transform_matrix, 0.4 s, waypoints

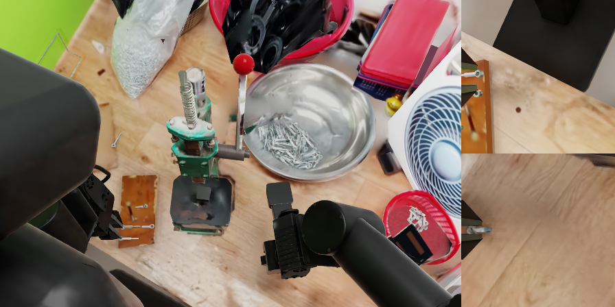R 262 -217 40, 0 -1 -100, 56 -83 1, 9. L 165 129 57, -2 -20 -98, 91 40 -10, 17. Camera 58 -206 947, 38 20 -90, 46 -89 0
right matrix: 0.827 0.562 0.002 0.262 0.562 -0.827 -0.005 -0.217 -0.001 0.006 -1.000 0.040; gripper: 0.009
left matrix: -0.410 0.912 -0.018 0.165 0.895 0.399 -0.200 0.129 -0.175 -0.098 -0.980 0.057; gripper: 0.017

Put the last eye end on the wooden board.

right matrix: 0.833 0.553 -0.001 0.262 0.553 -0.833 -0.001 -0.218 -0.001 0.001 -1.000 0.040; gripper: 0.000
left matrix: -0.132 0.991 0.031 0.185 0.970 0.135 -0.204 0.158 -0.206 0.003 -0.978 0.062; gripper: 0.029
